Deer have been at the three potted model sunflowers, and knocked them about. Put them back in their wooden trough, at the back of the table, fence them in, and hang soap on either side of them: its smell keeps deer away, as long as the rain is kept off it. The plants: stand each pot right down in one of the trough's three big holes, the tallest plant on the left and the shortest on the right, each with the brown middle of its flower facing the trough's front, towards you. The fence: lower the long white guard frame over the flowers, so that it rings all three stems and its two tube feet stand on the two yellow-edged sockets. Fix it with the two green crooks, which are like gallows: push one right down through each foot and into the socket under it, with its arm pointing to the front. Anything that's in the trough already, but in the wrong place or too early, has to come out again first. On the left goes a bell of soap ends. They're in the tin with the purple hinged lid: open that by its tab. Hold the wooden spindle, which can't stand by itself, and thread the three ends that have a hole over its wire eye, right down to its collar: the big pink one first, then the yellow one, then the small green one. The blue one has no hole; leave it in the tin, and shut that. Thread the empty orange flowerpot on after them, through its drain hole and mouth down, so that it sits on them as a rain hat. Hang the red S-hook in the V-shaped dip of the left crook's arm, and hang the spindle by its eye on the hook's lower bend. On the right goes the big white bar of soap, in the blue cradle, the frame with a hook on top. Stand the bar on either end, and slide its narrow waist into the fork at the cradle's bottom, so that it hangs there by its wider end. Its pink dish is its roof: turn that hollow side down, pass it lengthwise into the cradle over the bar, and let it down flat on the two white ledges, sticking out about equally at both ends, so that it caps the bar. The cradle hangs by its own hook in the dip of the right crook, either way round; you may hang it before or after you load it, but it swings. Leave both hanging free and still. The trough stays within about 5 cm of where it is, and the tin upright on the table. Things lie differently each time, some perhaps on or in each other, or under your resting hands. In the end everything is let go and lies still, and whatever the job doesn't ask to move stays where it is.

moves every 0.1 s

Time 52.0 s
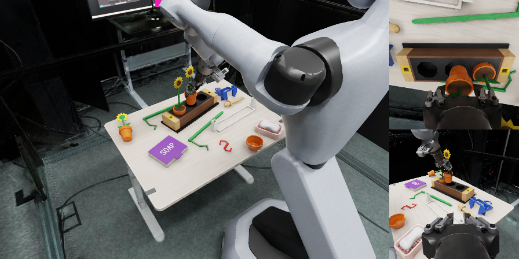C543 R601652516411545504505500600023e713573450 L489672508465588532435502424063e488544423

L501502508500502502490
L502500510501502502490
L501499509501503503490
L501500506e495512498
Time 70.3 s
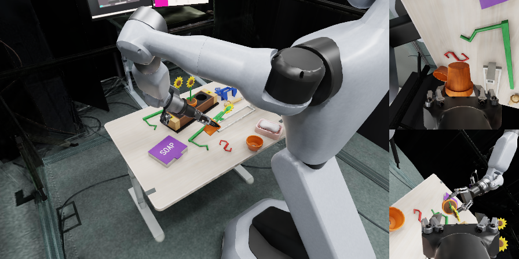C543 R552649468413532463453424546078e696612454 L519675454577562514459532585063e465554392

L529481511506519500490
L525479513507518501490
L524477512507518500490
L523477512506518500490
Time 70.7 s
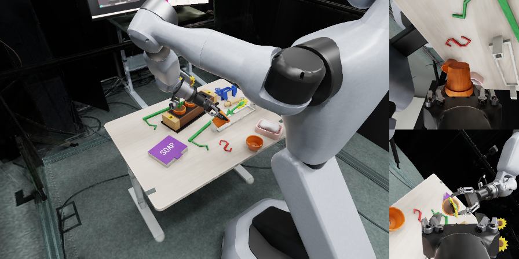C543 R552649468413532463453424546078e696612454 L531666457579562495487524596063e471551402

L521479512506517501490
L514485510505511501490e504499506
L511488508504508500490e501502502
L512488506503508499490
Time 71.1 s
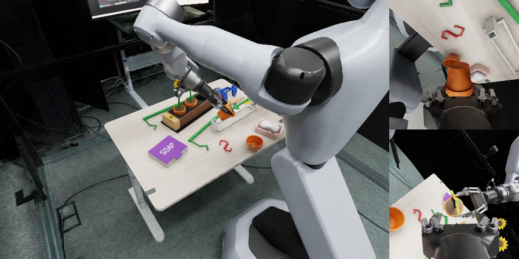C543 R552649468413532463453424546078e696612454 L537661460576563486503519598063e474550407

L513489506503508500490
L511490506503507500490
L507492504502505500490
L506494504502504500490e499504499
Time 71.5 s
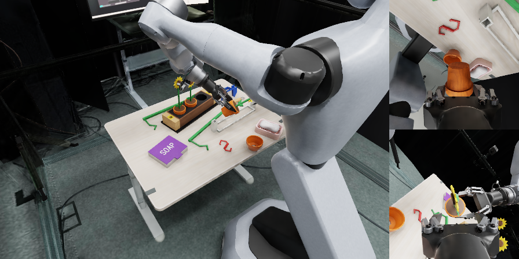C543 R552649468413532463453424546078e696612455 L540658461574564480512516598063e476549410

L505494504502504500490e498505498
L507494504502503499490
Re501496503 L506495503502503500490
Re502495503 L506495503501504500490
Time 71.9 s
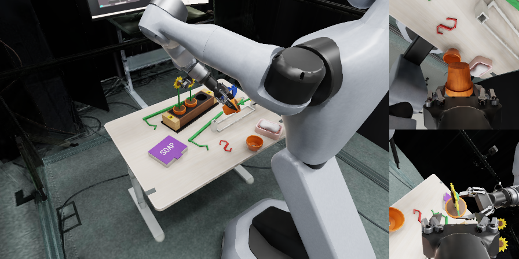C543 R552649467413532463453424546078e696612455 L542656461573564478517514598063e476550410

L506494503501504499490
L504496503e498503499
L502498501e497503496
L501498501
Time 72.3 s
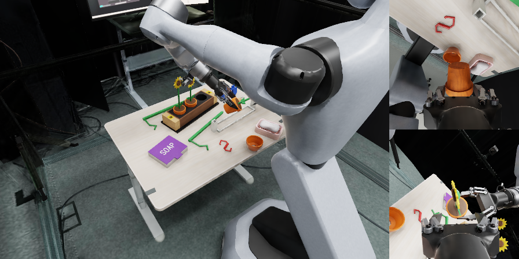C543 R552649468413532463453424546078e696611455 L543655462573564477519513597063e476551411

L501499501
hold
hold
L501499501
L501499501
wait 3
R490504494499500499500
R482508490
R484505490
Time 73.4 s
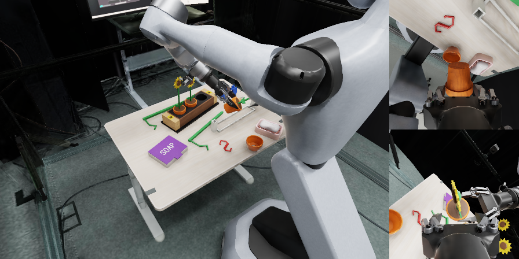C543 R547651465413533463452425546078e693615455 L543655462573564477519513597063e476551411

R487505493499500500500
R488506494
R489505493
R491504495
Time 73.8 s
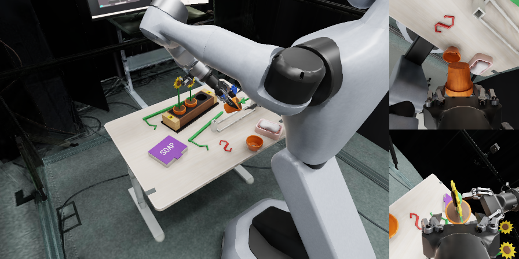C543 R543653463413532463453426547078e690619455 L543655462573564477519513597063e476551411

R494503497500500499500
R495503498
R495501497
R495502496
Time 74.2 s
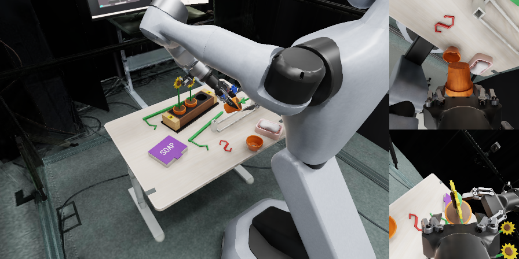C543 R541653462413533463452426547078e688621455 L543655462573564477519513597063e476551411

R495503497
R494502497
R496502498
R498501498
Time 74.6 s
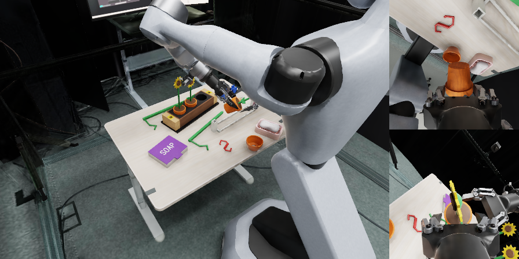C543 R539654461413533463452426547078e687623455 L543655462573564477519513597063e476551411

hold
hold
hold
R500501500500500500460
R500501500500500500460
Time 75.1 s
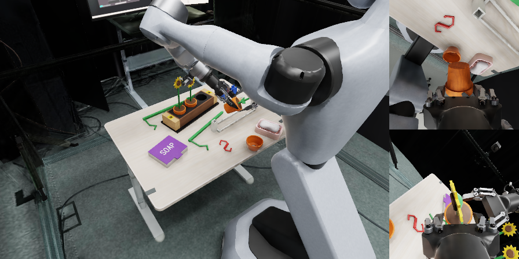C543 R539654461413533463452426547065e686623455 L543655462573564477519513597063e476551411

R500500500500500500460
R500500500500500500460
R500500500500500500460
R500500500500500500460
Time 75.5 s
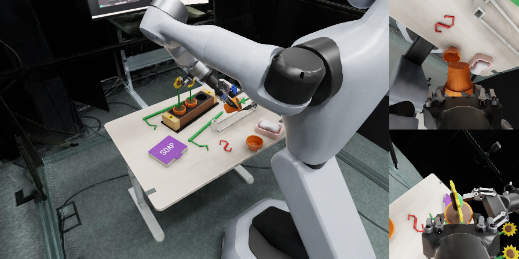C543 R539654461413533463452426547063e686623455 L543655462573564477519513597063e476551411

hold
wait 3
L500500500500500500516
L500500500500500500516
L500500500500500500514
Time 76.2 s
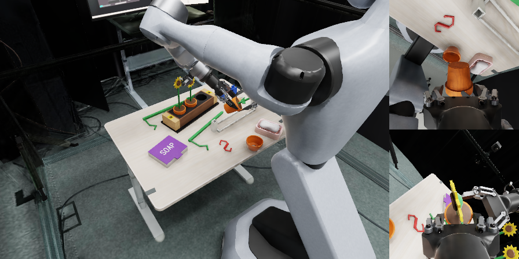C543 R539654461413533463452426547063e686623455 L543655462573564477519513597075e476551411

hold
hold
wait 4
L493493502
L485486505
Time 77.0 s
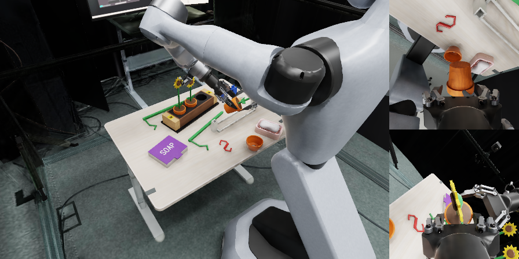C543 R539654461413533463452426547063e686623455 L541653462573563476520514597077e476550410

L480476508
L481470508501498500500
L483472507
L480481499500492497500
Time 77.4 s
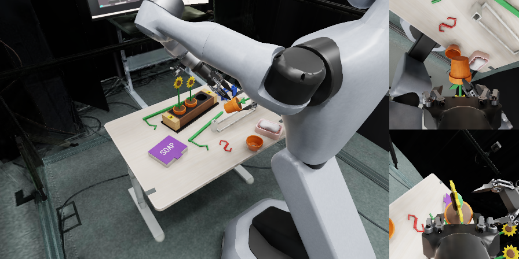C543 R539654461413533463452426547063e686623455 L534643464575563479517513598077e473546405

L477487492500485494500
R495503508499502497490 L475496486499482493500
R490505516498504493490 L479499485498483492500
R485505524497504491490 L481500485498484493500
